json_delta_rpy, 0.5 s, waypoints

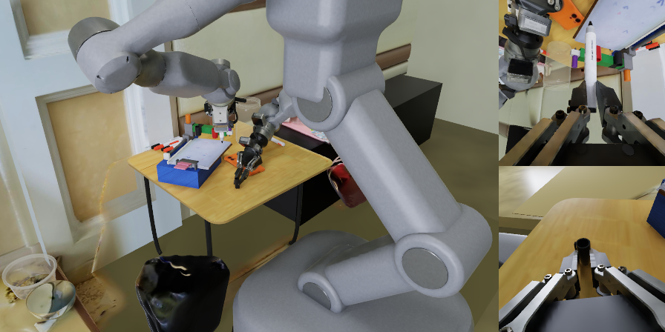R 284 41 21, -29 83 -47, 95 33 0, 15. L 360 38 228, 59 -52 -62, 65 76 -1, 12. Camera -568 827 713, 62 -62 -48, -70 -71 0

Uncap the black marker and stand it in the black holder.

{"right": {"position": {"x": 2.2, "y": -10.8, "z": 2.6}, "rotation": {"roll": -0.2, "pitch": -0.3, "yaw": -0.2}, "grip": 0.40}, "left": {"position": {"x": 73.3, "y": -9.8, "z": 23.9}, "rotation": {"roll": -0.7, "pitch": -0.6, "yaw": 0.0}, "grip": 0.00}}
